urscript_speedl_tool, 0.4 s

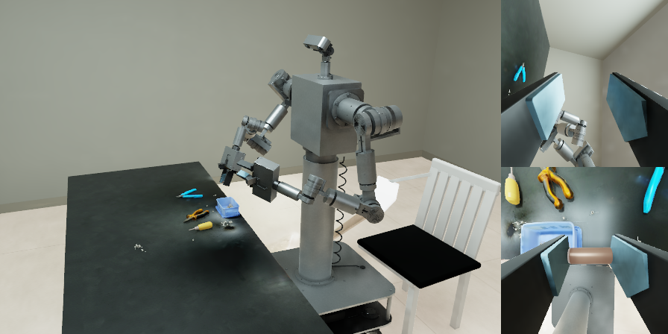R -113 749 1863, -31 92 -25, -36 13 92, 39. L -33 587 1590, -82 -21 53, 4 -95 -31, 43. Camera 854, 0 34 94, 100 0 0

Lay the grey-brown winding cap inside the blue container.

speedl(in_tool([0.003, -0.005, -0.003, 0.00, 0.01, 0.00]), a=5) # right
rq_move(255) # right
speedl(in_tool([0.000, 0.000, 0.000, 0.00, 0.00, 0.00]), a=5) # left
rq_move(123) # left
